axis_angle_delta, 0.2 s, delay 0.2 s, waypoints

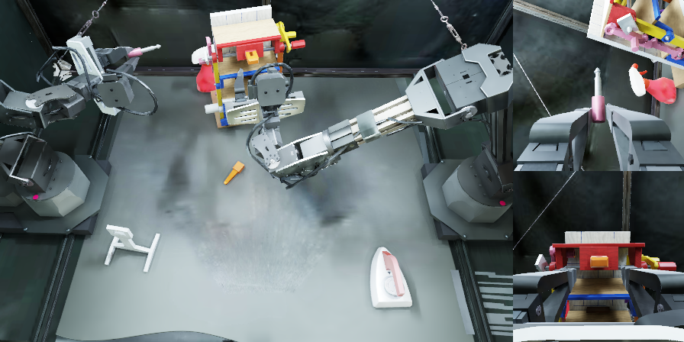R 164 21 258, 97 22 13, 22 -98 -1, 48. L 185 273 280, 83 -53 -16, -29 -17 -94, 13. Camera -428 0 810, 54 2 -84, 2 -100 -1

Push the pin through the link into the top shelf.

right position: 0.0 0.0 0.1; rotation: 0.99 0.02 -0.11 0.4; gripper: 4.8
left position: 3.2 -5.6 -0.8; rotation: 0.20 0.97 -0.13 12.7; gripper: 0.0
